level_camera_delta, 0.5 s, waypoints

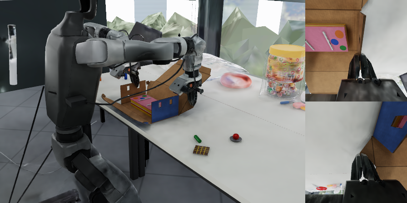R 140 423 1040, 7 99 11, -62 -5 79, 3. L -69 407 1204, 20 97 14, -57 0 82, 2. Camera 479, 0 37 93, 100 1 0

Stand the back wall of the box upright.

R485494491520500470497 L499500501501500500498
